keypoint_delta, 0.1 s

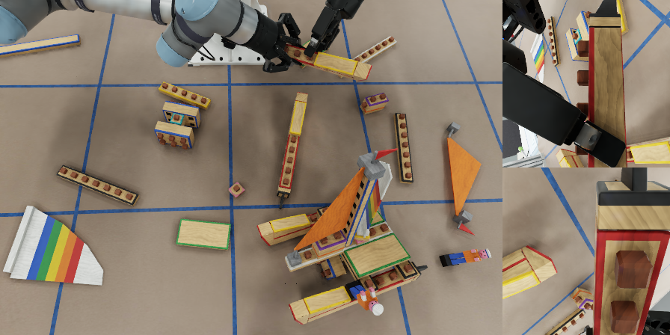R 146 608 578, 76 63 18, 29 -57 77, 32. L 172 597 567, -48 60 -64, 37 80 47, 62. Camera 816, 4 91 41, 100 -5 0

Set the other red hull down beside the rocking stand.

R500500500510481525491517475 L524473517507506505514501490
